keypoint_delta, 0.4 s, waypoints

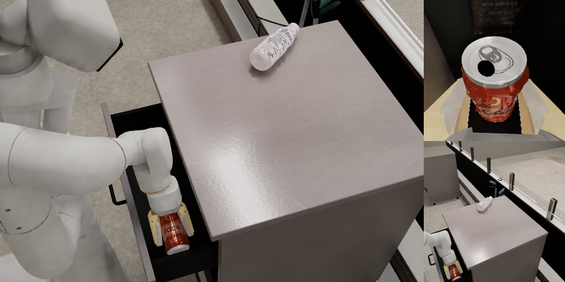R -97 1205 647, 18 91 -38, 95 -7 30, 64. Camera 1018, 0 78 62, 100 0 0

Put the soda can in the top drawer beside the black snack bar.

R500510500507499502493500499
